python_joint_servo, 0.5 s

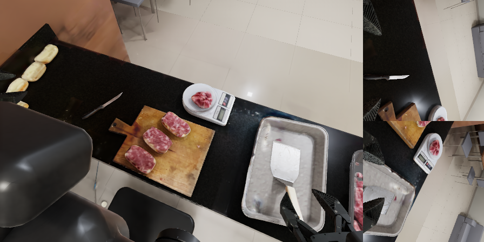R joints 25 -17 -72 -150 1 53 91, 264 -448 269, 77 28 -57, 46 -87 19, 57. L joints 25 24 68 -152 0 74 -89, 277 425 252, 73 -34 -59, -40 -92 3, 95. Camera 98 -213 775, 42 18 -89, 38 -92 -1
right.servo_j([0.441, -0.288, -1.265, -2.616, 0.018, 0.929, 1.592])
right.gripper.move(0.057)
left.servo_j([0.436, 0.411, 1.193, -2.653, 0.000, 1.287, -1.562])
left.gripper.move(0.095)

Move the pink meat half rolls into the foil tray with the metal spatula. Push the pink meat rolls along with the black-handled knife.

right.servo_j([0.597, -0.154, -1.285, -2.496, -0.069, 0.398, 1.447])
right.gripper.move(0.056)
left.servo_j([0.474, 0.361, 1.116, -2.660, 0.031, 1.230, -1.447])
